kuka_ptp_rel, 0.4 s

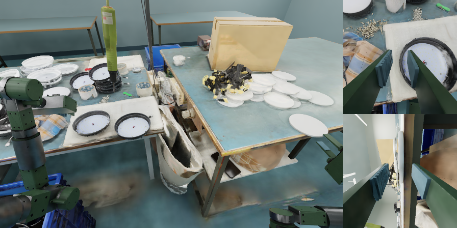R joints 130 -97 2 -97 50 96 -2, 591 -633 7, 100 8 0, 0 0 -100, 39. L joints -126 -92 95 -123 5 121 -7, 651 428 95, 62 3 -78, 9 -100 3, 26. Torso joints 569. Base. Head 0 40. Camera 135 1 522, 77 0 -64, 1 -100 0

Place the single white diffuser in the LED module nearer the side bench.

R: PTP_REL {A1 0.90, A2 -0.21, A3 -0.62, A4 1.85, A5 -1.15, A6 -1.96, A7 -1.11}
R: GRIP(29.6)
L: GRIP(26.3)
SET_base({forward 0.0, left 0.0, turn_left -0.05})
